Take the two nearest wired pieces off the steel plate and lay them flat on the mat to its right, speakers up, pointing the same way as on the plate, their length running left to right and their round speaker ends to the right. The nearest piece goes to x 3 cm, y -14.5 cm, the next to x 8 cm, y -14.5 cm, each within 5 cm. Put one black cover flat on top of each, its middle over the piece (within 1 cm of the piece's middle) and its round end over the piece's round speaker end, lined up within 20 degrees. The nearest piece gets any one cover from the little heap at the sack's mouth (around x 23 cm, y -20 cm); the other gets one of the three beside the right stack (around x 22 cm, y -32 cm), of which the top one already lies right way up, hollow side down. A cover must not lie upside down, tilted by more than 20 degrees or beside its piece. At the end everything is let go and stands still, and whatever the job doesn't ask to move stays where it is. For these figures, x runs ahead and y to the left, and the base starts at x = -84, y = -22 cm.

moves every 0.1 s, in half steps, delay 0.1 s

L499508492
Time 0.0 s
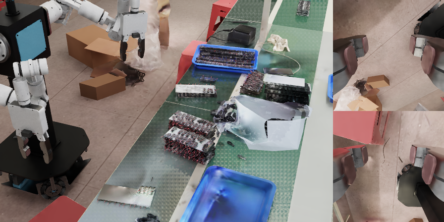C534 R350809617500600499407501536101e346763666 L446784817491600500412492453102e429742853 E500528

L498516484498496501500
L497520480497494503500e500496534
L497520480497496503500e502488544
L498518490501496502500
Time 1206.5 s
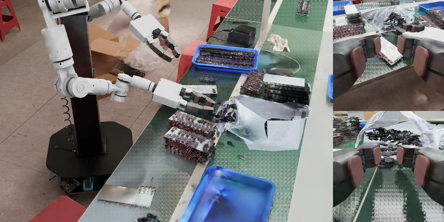C534 R551773664594524475474503404043e389726638 L508739730566546441432504427047e379726843 E500528

hold
hold
hold
hold
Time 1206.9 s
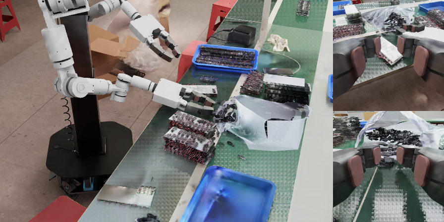C534 R551773664594524475474503404043e389726638 L508739730566546441432504427047e379726843 E500528

hold
hold
hold
hold
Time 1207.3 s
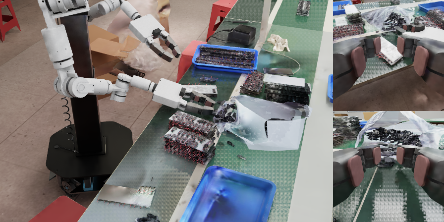C534 R551773664594524475474503404043e389726638 L508739730566546441432504427047e379726843 E500528

hold
hold
hold
hold
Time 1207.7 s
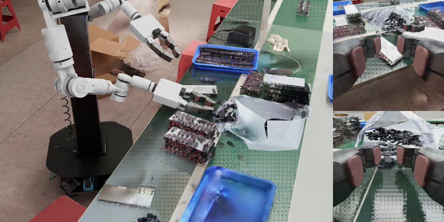C534 R551773664594524475474503404043e389726638 L508739730566546441432504427048e379726843 E500528

hold
hold
hold
hold
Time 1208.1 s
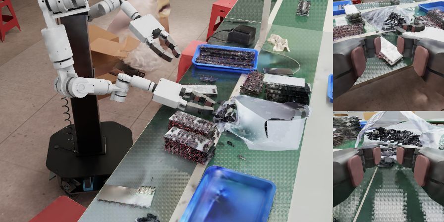C534 R551773664594524475474503404043e389726638 L508739730566546441432504427046e379726843 E500528

hold
hold
hold
hold
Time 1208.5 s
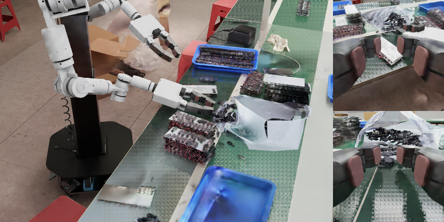C534 R551773664594524475474503404043e389726638 L508739730566546441432504427046e379726843 E500528

hold
hold
hold
hold
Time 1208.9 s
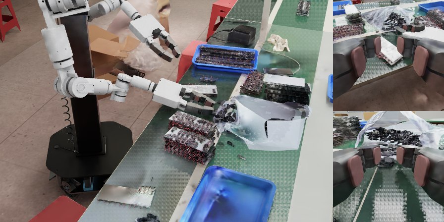C534 R551773664594524475474503404043e389726638 L508739730566546441432504427046e379726843 E500528

hold
hold
hold
hold
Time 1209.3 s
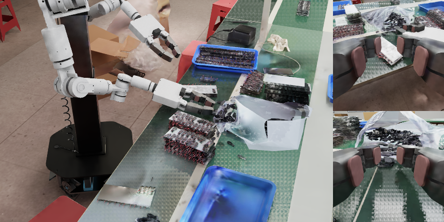C534 R551773664594524475474503404043e389726638 L508739730566546441432504427045e379726843 E500528

hold
hold
hold
hold
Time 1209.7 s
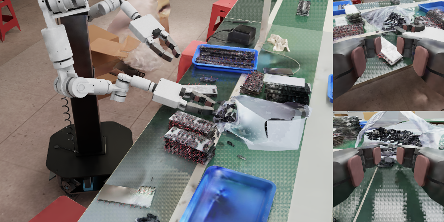C534 R551773664594524475474503404043e389726638 L508739730566546441432504427045e379726843 E500528

hold
hold
hold
hold
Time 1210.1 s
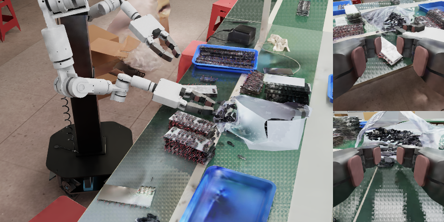C534 R551773664594524475474503404043e389726638 L508739730566546441432504427045e379726843 E500528

hold
hold
hold
hold
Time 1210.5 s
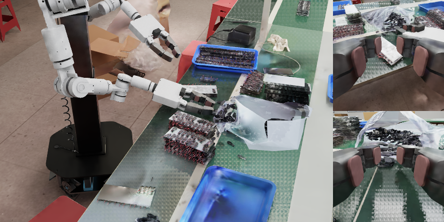C534 R551773664594524475474503404043e389726638 L508739730566546441432504427045e379726843 E500528

hold
hold
hold
hold
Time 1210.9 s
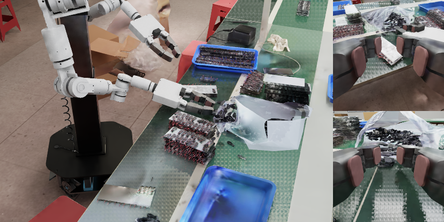C534 R551773664594524475474503404043e389726638 L508739730566546441432504427045e379726843 E500528

hold
hold
hold
hold
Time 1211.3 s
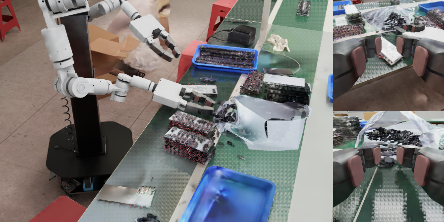C534 R551773664594524475474503404043e389726638 L508739730566546441432504427046e379726843 E500528

hold
hold
hold
hold
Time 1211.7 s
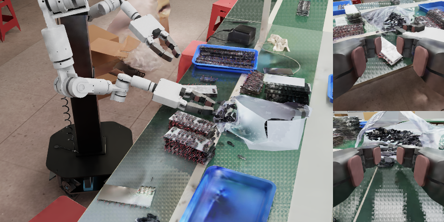C534 R551773664594524475474503404043e389726638 L508739730566546441432504427046e379726843 E500528

hold
hold
hold
hold
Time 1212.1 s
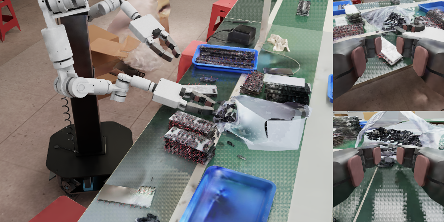C534 R551773664594524475474503404043e389726638 L508739730566546441432504427046e379726843 E500528

hold
hold
hold
hold
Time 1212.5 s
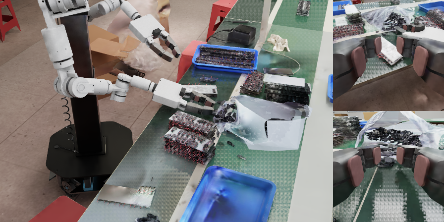C534 R551773664594524475474503404043e389726638 L508739730566546441432504427046e379726843 E500528

hold
hold
hold
hold
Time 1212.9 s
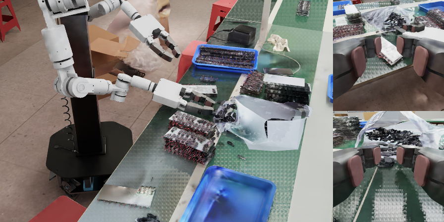C534 R551773664594524475474503404043e389726638 L508739730566546441432504427045e379726843 E500528

hold
hold
hold
hold
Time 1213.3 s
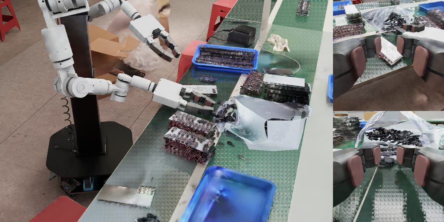C534 R551773664594524475474503404043e389726638 L508739730566546441432504427047e379726843 E500528

hold
hold
hold
hold
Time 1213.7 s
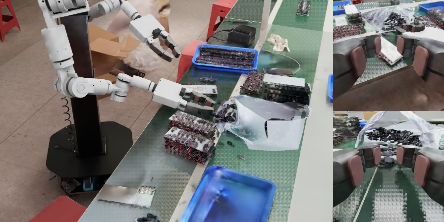C534 R551773664594524475474503404043e389726638 L508739730566546441432504427047e379726843 E500528

hold
hold
hold
hold
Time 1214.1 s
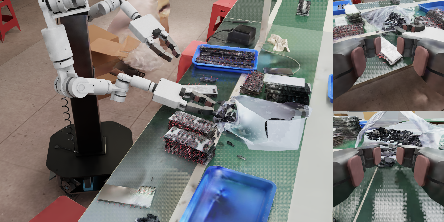C534 R551773664594524475474503404043e389726638 L508739730566546441432504427047e379726843 E500528

hold
hold
R502502498500498500495
R506504497500496498495
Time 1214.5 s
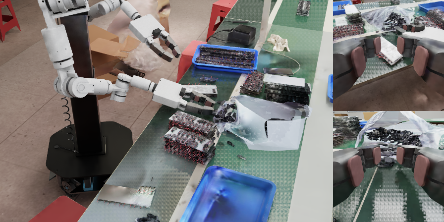C534 R551773664594524475474503404043e389726638 L508739730566546441432504427047e379726843 E500528

R509504495
R509504495498498500500
R506502497498496500500
R506502497
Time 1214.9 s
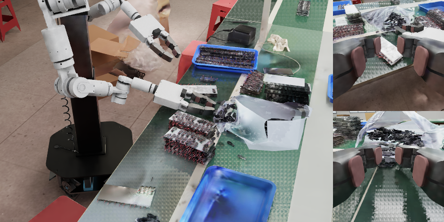C534 R553774663595523477476504403038e390726636 L508739730566546441432504427048e379726843 E500528

R507502495
R504502499500498498500
R504502499
R504502497
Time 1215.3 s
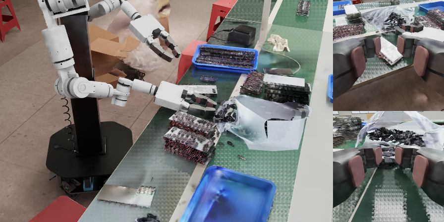C534 R554775663595522479477504403038e391725634 L508739730566546441432504427048e379726843 E500528

R502500498500498500500
R502502500
R504502501
R502504502
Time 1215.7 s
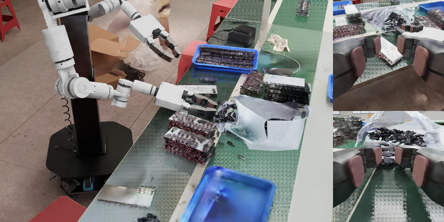C534 R554775663595522480478504402038e391725633 L508739730566546441432504427048e379726843 E500528

R504504501
R504504501
R504502501
R502502502
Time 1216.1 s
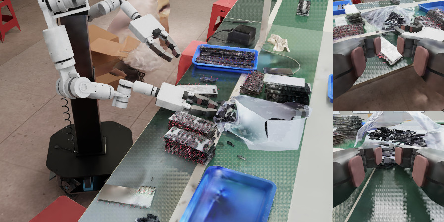C534 R555776662595522480478503402038e392725633 L508739730566546441432504427047e379726843 E500528

R502502500
R502502500
hold
hold
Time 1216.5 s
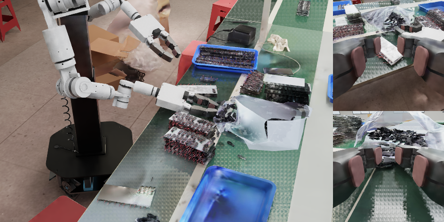C534 R556776662595522480478503402038e393725633 L508739730566546441432504427047e379726843 E500528

hold
hold
hold
hold
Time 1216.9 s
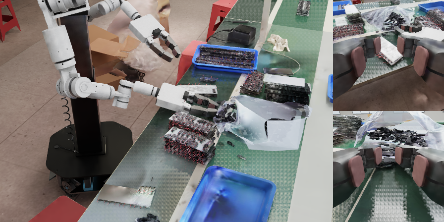C534 R556776662595522480478503402038e393725633 L508739730566546441432504427047e379726843 E500528

hold
hold
hold
hold
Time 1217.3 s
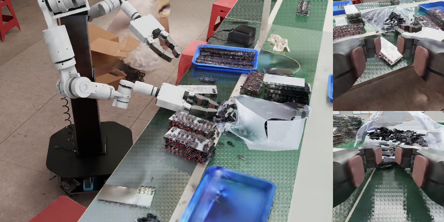C534 R556776662595522480478503402038e393725633 L508739730566546441432504427046e379726843 E500528

hold
hold
hold
hold
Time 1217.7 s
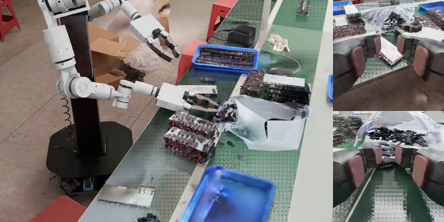C534 R556776662595522480478503402038e393725633 L508739730566546441432504427046e379726843 E500528

hold
hold
hold
hold
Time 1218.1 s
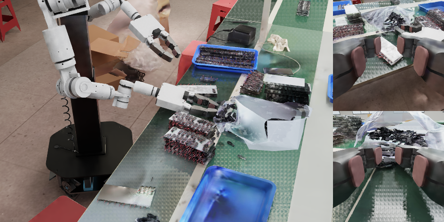C534 R556776662595522480478503402038e393725633 L508739730566546441432504427047e379726843 E500528

hold
hold
hold
hold
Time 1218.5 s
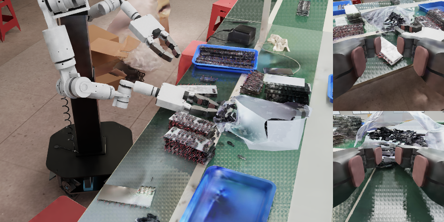C534 R556776662595522480478503402038e393725633 L508739730566546441432504427046e379726843 E500528

hold
hold
hold
hold
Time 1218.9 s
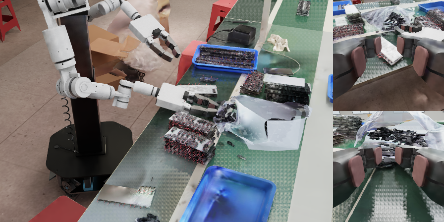C534 R556776662595522480478503402038e393725633 L508739730566546441432504427046e379726843 E500528

hold
hold
hold
hold
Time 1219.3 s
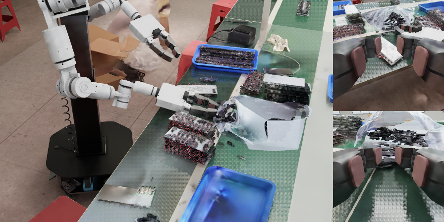C534 R556776662595522480478503402038e393725633 L508739730566546441432504427045e379726843 E500528

hold
hold
hold
hold
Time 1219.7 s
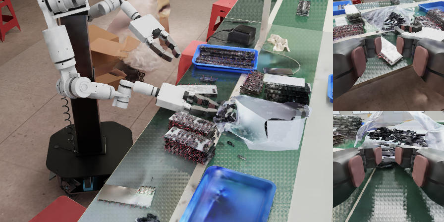C534 R556776662595522480478503402038e393725633 L508739730566546441432504427045e379726843 E500528

hold
hold
hold
hold
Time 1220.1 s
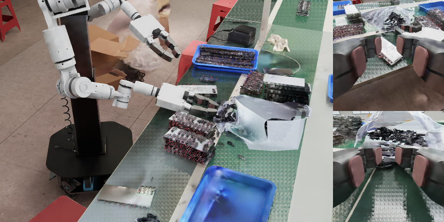C534 R556776662595522480478503402038e393725633 L508739730566546441432504427045e379726843 E500528

hold
hold
hold
hold
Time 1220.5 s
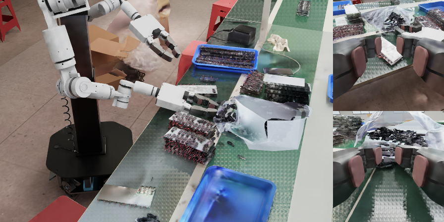C534 R556776662595522480478503402038e393725633 L508739730566546441432504427044e379726843 E500528

hold
hold
hold
hold
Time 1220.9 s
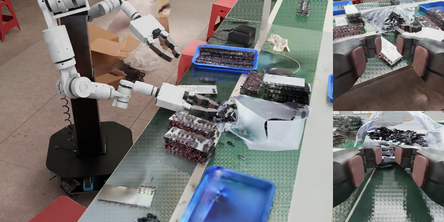C534 R556776662595522480478503402038e393725633 L508739730566546441432504427046e379726843 E500528

hold
hold
hold
hold
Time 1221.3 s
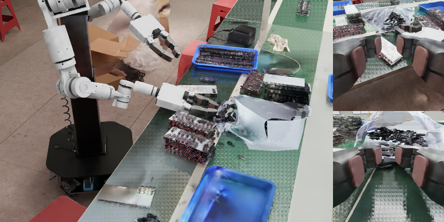C534 R556776662595522480478503402038e393725633 L508739730566546441432504427046e379726843 E500528

hold
hold
hold
hold
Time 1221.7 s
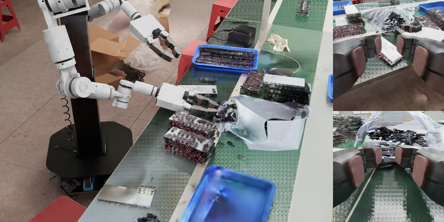C534 R556776662595522480478503402038e393725633 L508739730566546441432504427046e379726843 E500528

hold
hold
hold
hold
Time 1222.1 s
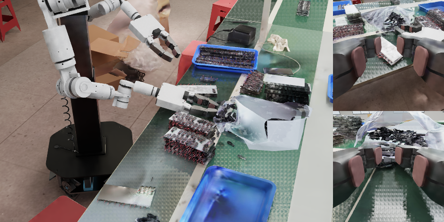C534 R556776662595522480478503402038e393725633 L508739730566546441432504427047e379726843 E500528

hold
hold
hold
hold
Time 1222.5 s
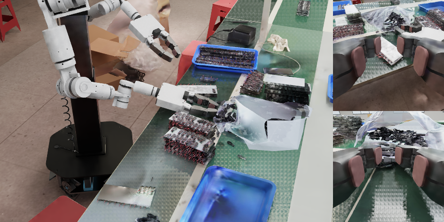C534 R556776662595522480478503402038e393725633 L508739730566546441432504427047e379726843 E500528

hold
hold
hold
hold
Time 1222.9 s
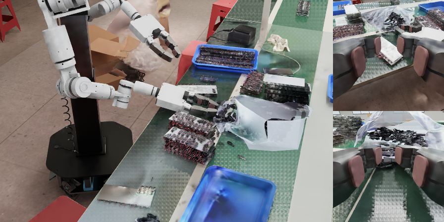C534 R556776663595522480478503402038e393725633 L508739730566546441432504427047e379726843 E500528

hold
hold
hold
hold
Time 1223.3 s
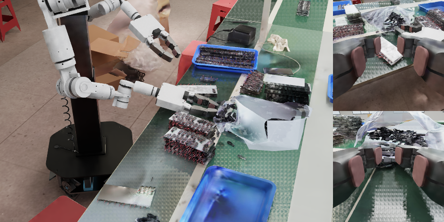C534 R556776663595522480478503402038e393725633 L508739730566546441432504427048e379726843 E500528

hold
hold
hold
hold
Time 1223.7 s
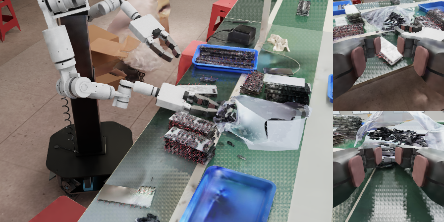C534 R556776663595522480478503402038e393725633 L508739730566546441432504427048e379726843 E500528

hold
hold
hold
hold
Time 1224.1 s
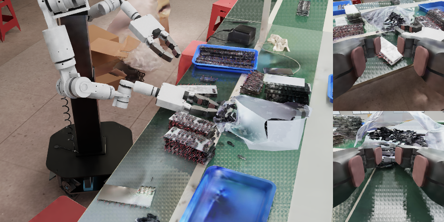C534 R556776663595522480478503402038e393725633 L508739730566546441432504427048e379726843 E500528

hold
hold
hold
hold
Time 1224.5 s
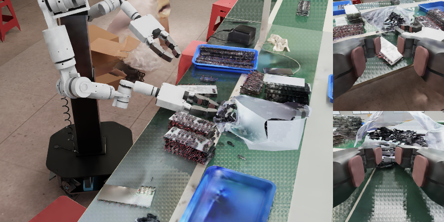C534 R556776663595522480478503402038e393725633 L508739730566546441432504427047e379726843 E500528

hold
hold
hold
hold
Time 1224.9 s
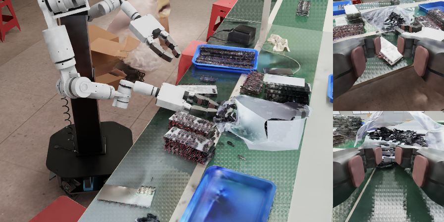C534 R556776663595522480478503402038e393725633 L508739730566546441432504427047e379726843 E500528

hold
hold
hold
hold
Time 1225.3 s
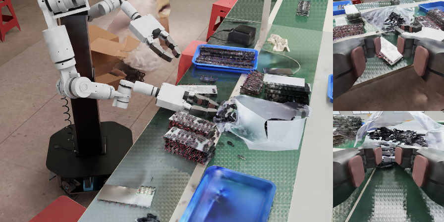C534 R556776663595522480478503402038e393725633 L508739730566546441432504427047e379726843 E500528

hold
hold
hold
hold
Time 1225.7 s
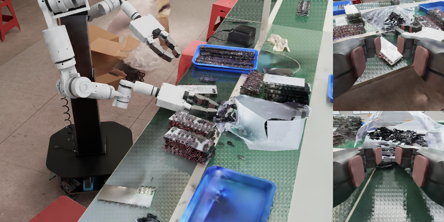C534 R556776663595522480478503402038e393725633 L508739730566546441432504427046e379726843 E500528

hold
hold
hold
hold
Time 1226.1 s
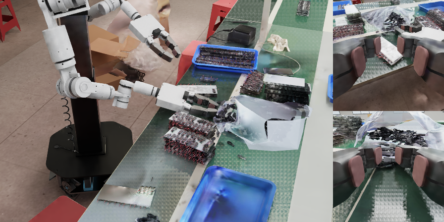C534 R556776663595522480478503402038e393725633 L508739730566546441432504427046e379726843 E500528

hold
hold
hold
hold
